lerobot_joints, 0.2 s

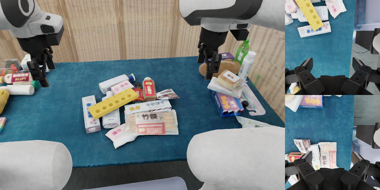R joints 0 -41 -1 -153 0 112 45, 334 -255 329, 2 1 -100, -100 1 -2, 85. L joints 1 -41 0 -152 -1 112 45, 331 253 333, 1 -1 -100, -100 -3 -1, 85. Camera -219 -10 746, 73 -5 -68, -7 -100 0
{"right_j1.pos": -0.3, "right_j2.pos": -41.3, "right_j3.pos": -0.9, "right_j4.pos": -152.7, "right_j5.pos": -0.1, "right_j6.pos": 112.4, "right_j7.pos": 44.7, "right_grip.pos": 100, "left_j1.pos": 1.1, "left_j2.pos": -41.4, "left_j3.pos": 0.5, "left_j4.pos": -152.4, "left_j5.pos": -0.8, "left_j6.pos": 111.6, "left_j7.pos": 44.5, "left_grip.pos": 100}

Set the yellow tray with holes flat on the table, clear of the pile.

{"right_j1.pos": -0.3, "right_j2.pos": -41.3, "right_j3.pos": -0.9, "right_j4.pos": -152.7, "right_j5.pos": -0.1, "right_j6.pos": 112.4, "right_j7.pos": 44.7, "right_grip.pos": 100, "left_j1.pos": 0.8, "left_j2.pos": -40.2, "left_j3.pos": -0.2, "left_j4.pos": -152.5, "left_j5.pos": -1.2, "left_j6.pos": 113.0, "left_j7.pos": 43.1, "left_grip.pos": 100}
